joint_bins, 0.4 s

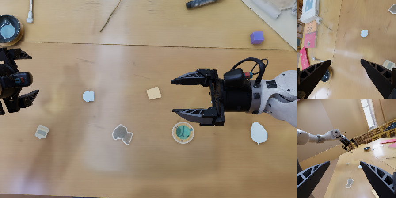R joints -168 31 120 -104 101 -32 56, 303 -63 207, 0 100 -1, 91 0 -42, 82. L joints 136 -5 -121 -120 -11 26 -46, 380 307 130, 40 -21 -89, -92 -14 -37, 82. Camera 149 0 858, 23 0 -97, 0 -100 0

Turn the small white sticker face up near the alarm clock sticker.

128 128 128 128 128 128 128 255 146 206 133 144 112 104 133 255
